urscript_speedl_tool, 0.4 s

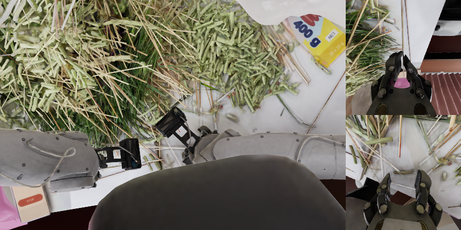R 57 1011 91, -18 97 19, 72 0 70, 66. L -188 971 29, -1 100 -2, 15 -2 -99, 1. Camera 1033, 0 99 17, 100 0 0

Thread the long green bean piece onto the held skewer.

speedl(in_tool([-0.002, 0.002, 0.017, 0.01, 0.01, 0.02]), a=5) # right
rq_move(129) # right
speedl(in_tool([0.000, 0.000, 0.000, 0.00, 0.00, 0.00]), a=5) # left
rq_move(255) # left
